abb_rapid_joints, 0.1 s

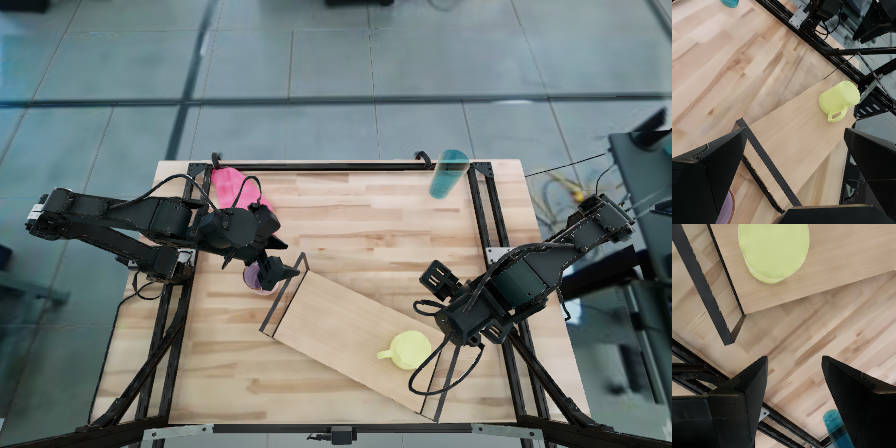R joints 34 88 86 -87 8 -18, -119 -230 224, 11 12 -99, 64 76 16, 44. L joints -9 72 67 -42 -6 -42, -36 113 272, 2 -72 -70, -81 -41 41, 80. Camera -262 10 937, 42 0 -91, 0 -100 -1
T_ROB_R: MoveAbsJ [33.7,87.6,85.7,-87.0,7.9,-17.9], vmax, fine, tool0;
T_ROB_R: g_MoveTo 43.7;
T_ROB_L: MoveAbsJ [-9.2,71.6,67.3,-41.8,-6.0,-41.6], vmax, fine, tool0;
T_ROB_L: g_MoveTo 80.5;

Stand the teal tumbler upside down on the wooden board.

T_ROB_R: MoveAbsJ [18.4,80.9,78.7,-86.6,6.5,-22.0], vmax, fine, tool0;
T_ROB_R: g_MoveTo 44.4;
T_ROB_L: MoveAbsJ [-7.3,62.8,55.8,-20.4,-7.8,-21.5], vmax, fine, tool0;
T_ROB_L: g_MoveTo 80.8;
